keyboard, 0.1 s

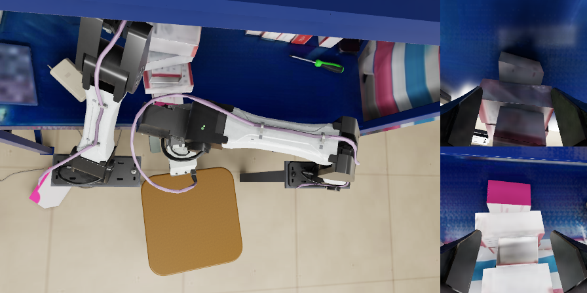R 63 737 170, -11 97 22, -98 -8 -16, 86. L 24 744 423, -12 98 16, 98 9 18, 86. Camera 849, 24 96 11, 97 -24 0

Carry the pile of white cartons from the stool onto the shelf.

esc
